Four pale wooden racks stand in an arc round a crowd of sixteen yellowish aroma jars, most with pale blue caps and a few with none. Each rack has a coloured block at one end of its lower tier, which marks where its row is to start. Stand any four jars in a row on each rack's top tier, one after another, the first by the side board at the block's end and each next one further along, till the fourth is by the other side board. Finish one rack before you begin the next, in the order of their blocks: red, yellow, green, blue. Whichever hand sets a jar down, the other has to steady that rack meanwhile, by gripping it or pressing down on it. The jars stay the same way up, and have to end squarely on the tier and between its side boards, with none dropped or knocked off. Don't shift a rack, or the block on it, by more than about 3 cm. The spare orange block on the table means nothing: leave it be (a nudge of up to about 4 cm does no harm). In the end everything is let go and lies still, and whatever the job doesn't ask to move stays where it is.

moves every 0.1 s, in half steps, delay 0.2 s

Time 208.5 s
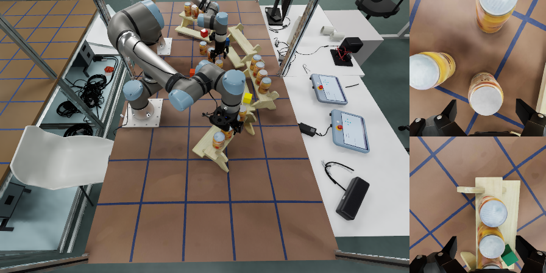C561 R526687363501600501419500558089 L526732546501600500589499546088

L500556502
L498534502
L498518500
L498510500
L500506500
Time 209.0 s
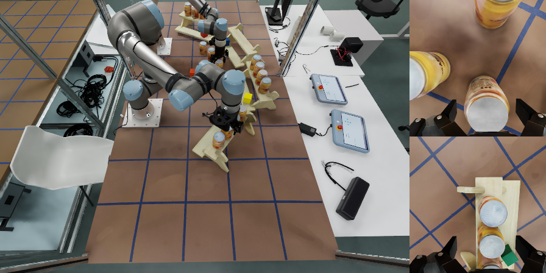C561 R526687363501600501419500558089 L526741547501600500589499546088

L500504500
hold
hold
hold
hold
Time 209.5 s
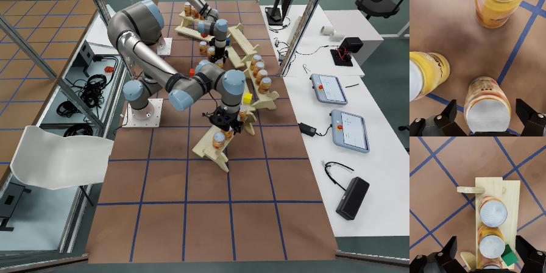C561 R526687363501600501419500558089 L526742547500600500589500546088

hold
L500498500500500500460
L500496500500500500460
L500494500500500500460
L500492500
L502480502500500500460
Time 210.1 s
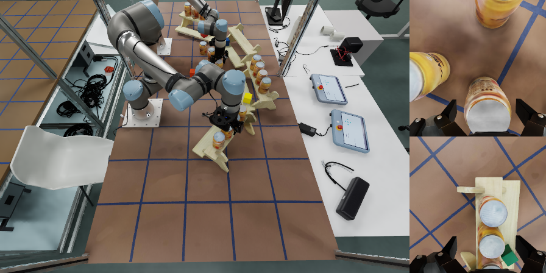C561 R526687363501600501419500558088 L526742547500600500589500546076

L502468502500500500460
L508432512500500500460
L512400522500502500460
L519374536
L523360548
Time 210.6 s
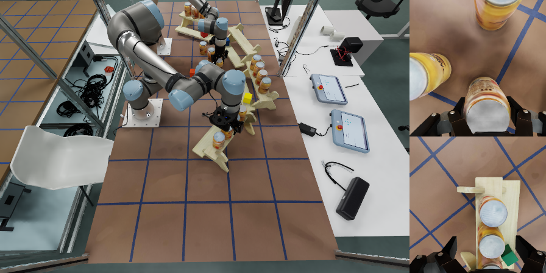C561 R526687363501600501419500558088 L527736547500600500589500546065

L527354558
L529352564500502500490
L533354572500504500490
L535354575
L535364575
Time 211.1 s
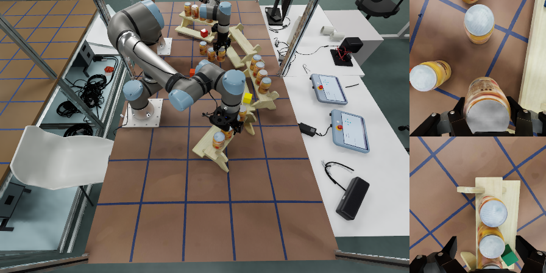C561 R526687363501600501419500558088 L530716555499600500589500545065

L533372574500504498490
L525406556
L517436536
L508464520
L504480510
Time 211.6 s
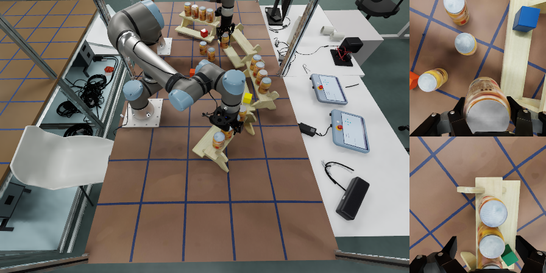C561 R526687363501600501419500558088 L535698566500600500590500543065

L502490506
L502494502
L502496502
hold
hold
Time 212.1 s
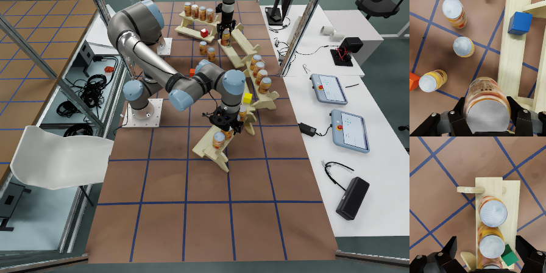C561 R526687363501600501419500558088 L536695567500600500590500543065

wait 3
R508502512500498498500
R535502543500496496500
R575506595502494492500
R616508658502490488500
R654512730504488484500
R629510698504490488500
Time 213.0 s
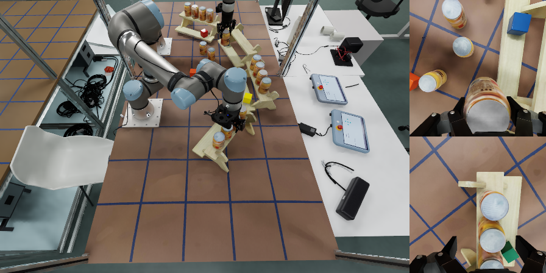C561 R533687372504600501418503556088 L536695567500600500590500543065

R640510754506488484500
R601506694504490488500
R612508762508488486500
R581506705506490490500
R588508781510488486500
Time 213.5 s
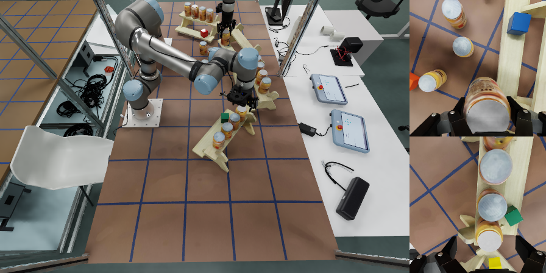C561 R551688403510599503415507552088 L536695567500600500590500543065

R563506721508490490500
R563506799512486488500
R542504733510490490500
R533504806514486490500
R518502736512490492500
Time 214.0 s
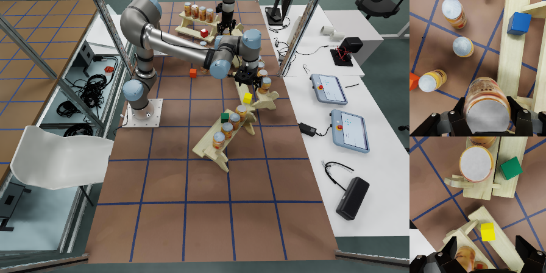C561 R562690441516598509412510547088 L536695567500600500590500543065

R503502800516486492500
R495502730512490494500
R476500782516486494500
R477500714512490496500
R460500751514488496500
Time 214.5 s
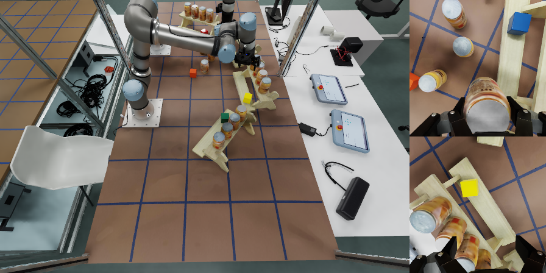C561 R564690480519597516410511543088 L536695567500600500590500543065

R444500759516488496500
R451500707512490498500
R447500693512490498500
R454500645510492500500
R468500601506494500500
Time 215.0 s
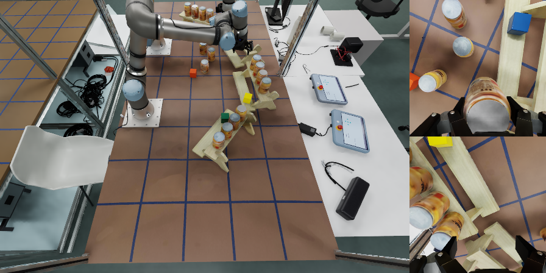C561 R558690516520595524408510538088 L536695567500600500590500543065

R479500562
R489500534
R494500518
R498500508
R500500504
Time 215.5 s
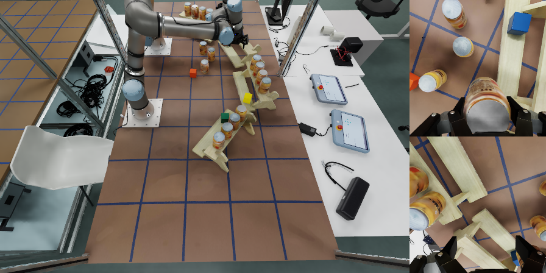C561 R554690528519594527407509536088 L536695567500600500590500543065

hold
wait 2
R512522512
R539580545502500498500
R565658591504498496500
R580728629504496496500
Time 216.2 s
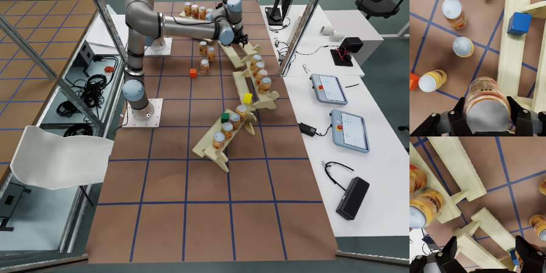C561 R554691529519594527407509536088 L536695567500600500590500543065

R564698611
R554714615
R535680593502498498500
R523634568
R513588544
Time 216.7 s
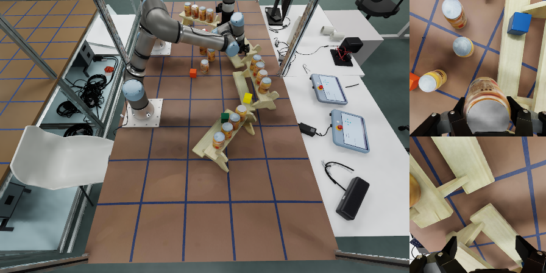C561 R564721546521593530407510534088 L536695567500600500590500543065

R506548524
R502524512
R500510504
R500504500
hold
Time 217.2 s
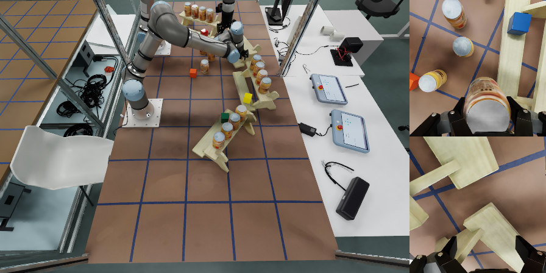C561 R566732552521593530407510534088 L536695567500600500590500543065

hold
R500496498
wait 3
R500496498
R500496500
hold
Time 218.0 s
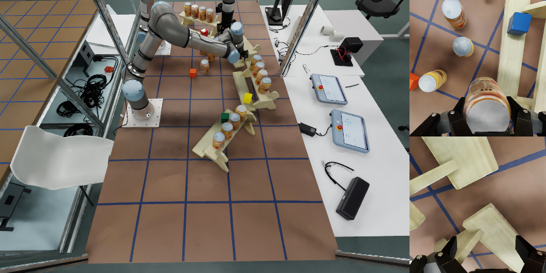C561 R566732552521593530407510534088 L536695567500600500590500543065

hold
hold
hold
R500510500500500500460
R500516500500500500460
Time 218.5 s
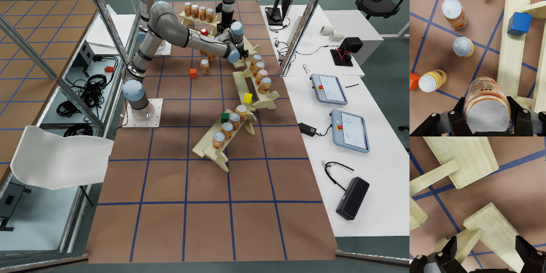C561 R566731551521593530407510534088 L536695567500600500590500543065

R500522500500500500460
R500528500
R498530500500500500460
R498530500500500500460
R498526500500500500460
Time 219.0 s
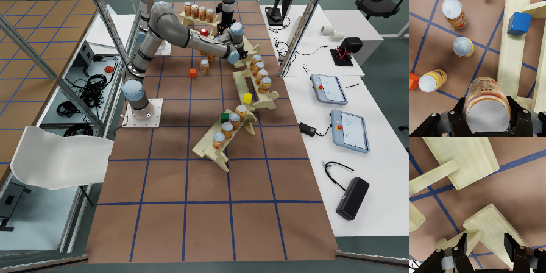C561 R566733552521593530407510534048 L536695567500600500590500543065

R498524500500500500460
R498522500500500502466
R500522500500500502480
R500520500500500502491
R500518500500500502493
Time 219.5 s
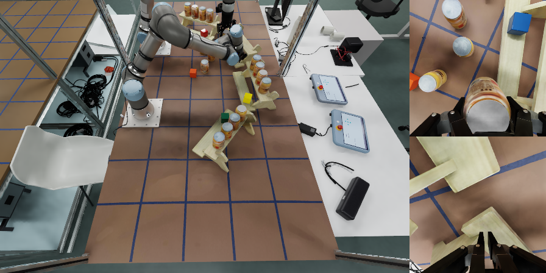C561 R566736552521593530407510534004 L536695567500600500590500543065

R500516500
R500516500
R500514500
R500514500
R500514500
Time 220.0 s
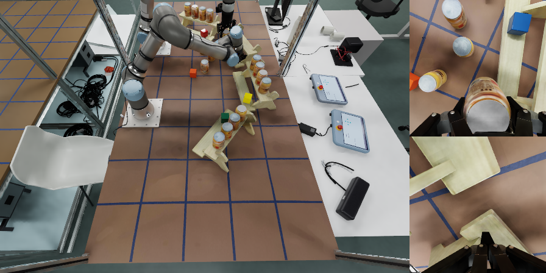C561 R566738552521593530407510534000 L536695567500600500590500543065

R498516500
R498516500
R498516500
R498516500
R500514500
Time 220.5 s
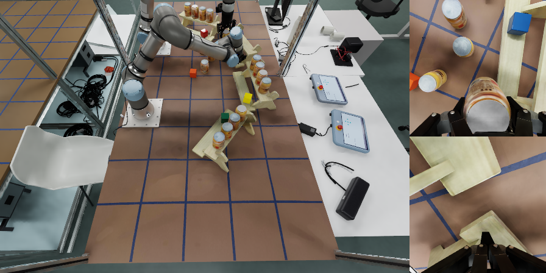C561 R566739552521593530407510534000 L536695567500600500590500543065

R500514500
R500512500
R500512500
R498510498
R498508498
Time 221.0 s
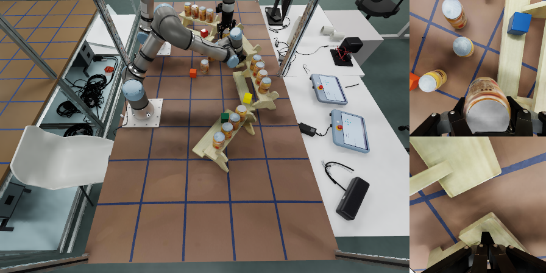C561 R566740552521593530407510534000 L536695567500600500590500543065

R498508498
R498506500
R500506500
R500506500
R500506500
R498506500 L516504522
R498506500 L559516583500504500490
R498506500 L611532668500508500490
R498506500 L652548760500512500490
R498506500 L627542728500512500490
R498506500 L628550772500514500490
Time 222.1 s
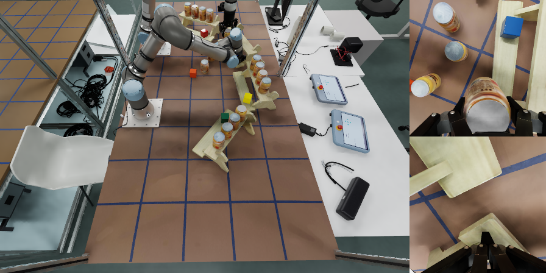C561 R566741552521593530407510534000 L544698579500600500591500541065

R498506500 L587538705500510500490
R498506500 L581540721500510500490
R498506500 L563536691500508500490
R498506500 L544526643
R498506500 L527518596
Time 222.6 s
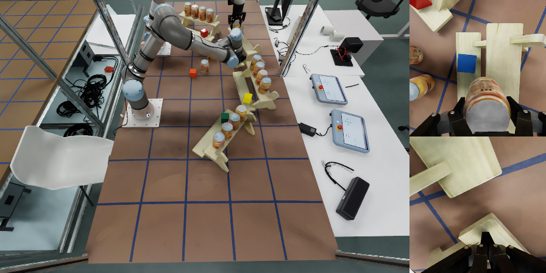C561 R566741552521593530407510534000 L561704614500600500593500536065

R498506500 L515510554
R498506498 L506506526
R498506498 L502502510
R498506500
R498506500 L498498492
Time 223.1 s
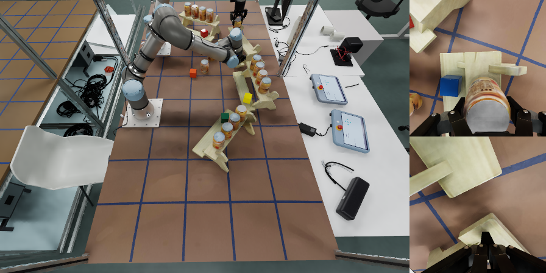C561 R566741552521593530407510534000 L564706627500600500594500534065

R498506500 L498498490
R498506500 L498498490
R498506500 L498498490
R498506500 L498498494
R498506500
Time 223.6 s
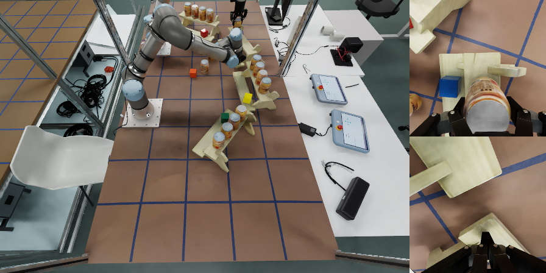C561 R566741552521593530407510534000 L564706627500600500594500534065

R498506500
R498506500
R498506498
R498506498
R498506500 L500504504
R498506500 L500504504
R498506500 L500506504
R498506500 L500508504
R498506500 L500508504
R498506500 L500510504
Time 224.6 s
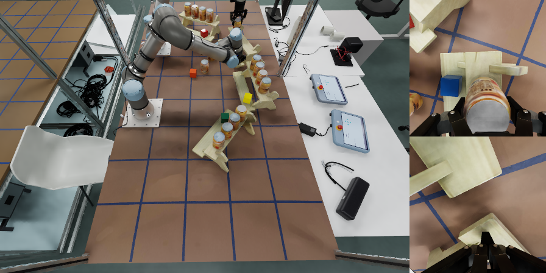C561 R566741552521593530407510534000 L564706626500600500594500534065

R498506500 L500508504
R498506500 L502508502
R498506500 L502508502
R498506498 L502508502
R498506498 L502508500
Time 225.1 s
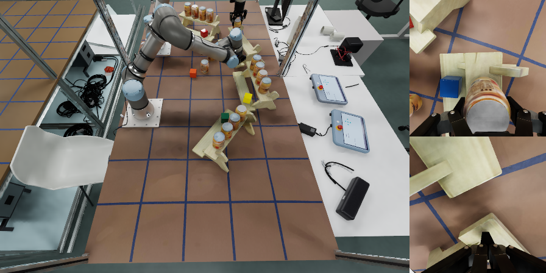C561 R566741552521593530407510534000 L564707627500600500594500534065

R498506500 L502508500
R498506500 L502508500
R498506500 L502508500
R498506500 L502510500
R498506500 L500510500
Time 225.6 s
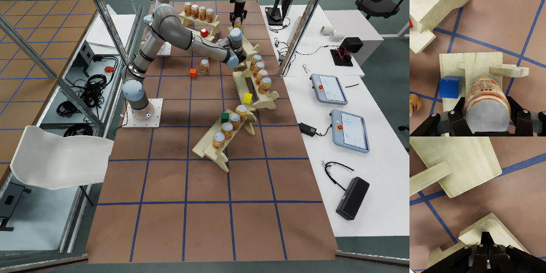C561 R566741552521593530407510534000 L564708627500600500594500534065

R498506500 L500508500
R498506500 L500500500
R498506500
R498506498 L500498500
R498506498 L498496500
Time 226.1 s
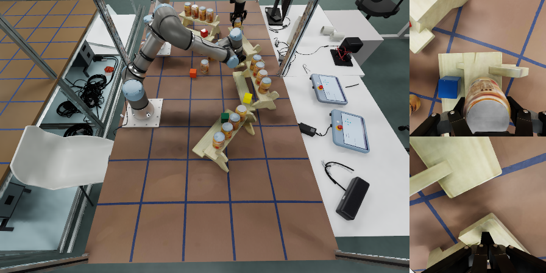C561 R566741552521593530407510534000 L564708627501600500594499534065

R498506500
R498506500
R498506500
R498506500 L500496500500500500524
R498506500 L500494500500500500524
R498506500 L500478502500500498524
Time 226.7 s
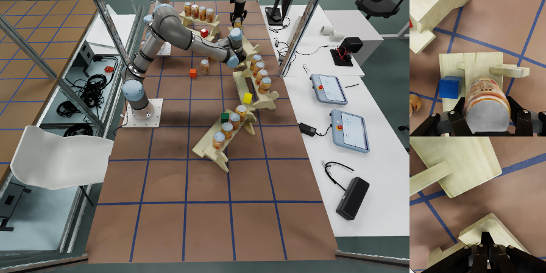C561 R566741552521593530407510534000 L564708627500600500594500534065

R498506500 L500464502500500498524
R498506500 L486426512500500498522
R498506498 L474394520500500500505
R498506498 L453376537
R498506500 L437366549
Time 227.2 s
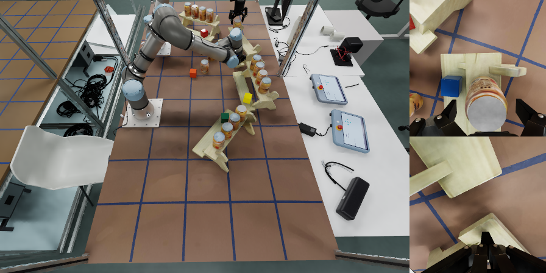C561 R566741552521593530407510534000 L563702627500600500594500534088

R498506500 L425376557
R498506500 L417386563
R498506500 L435420549
R498506500 L454448533
R498506500 L472474518
